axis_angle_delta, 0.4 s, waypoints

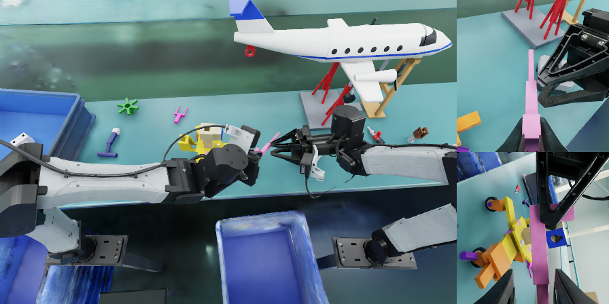R 244 -126 152, -2 99 -16, 32 15 93, 30. L 216 -70 171, 63 -63 -45, -57 -77 28, 10. Camera -85 -3 714, 49 1 -87, 1 -100 -1

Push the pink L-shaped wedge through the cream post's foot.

right position: 0.1 -1.8 0.6; rotation: 0.50 0.87 0.06 2.2; gripper: 7.1
left position: 0.0 4.8 2.1; rotation: 0.39 0.80 -0.46 3.5; gripper: 0.0
